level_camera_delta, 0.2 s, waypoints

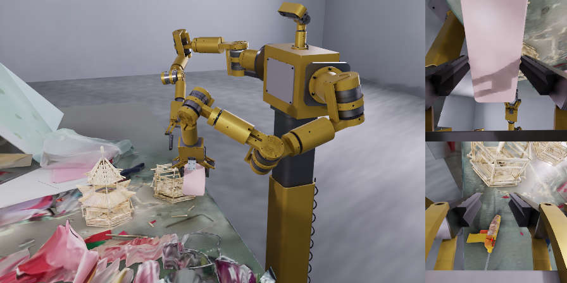R -158 747 1961, -2 74 -68, -97 -18 -16, 47. L -65 699 1562, 3 79 61, -100 0 5, 79. Camera 869, 0 34 94, 100 0 0

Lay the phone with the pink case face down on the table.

R486526560501523485501 L500500500500500500491
